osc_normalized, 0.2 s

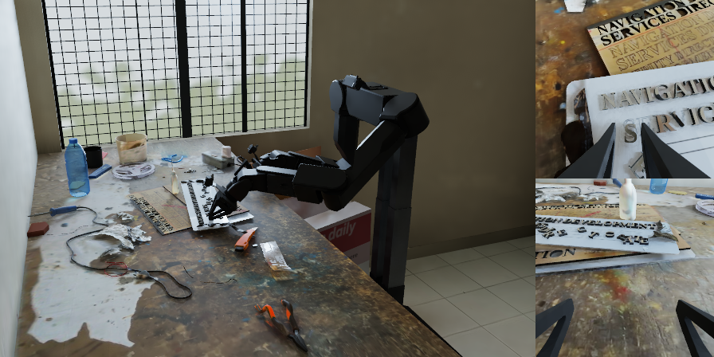R 441 -244 43, 93 -1 -37, -1 -100 1, 99. L 640 53 37, 65 -21 -73, -28 -96 3, 24. Camera 1046 1679 777, -33 -88 -34, -94 35 0

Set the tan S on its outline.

[0.000, 0.000, 0.000, 0.000, 0.000, 0.000, -0.99, -0.006, 0.009, -0.024, 0.000, 0.000, 0.000, 0.51]
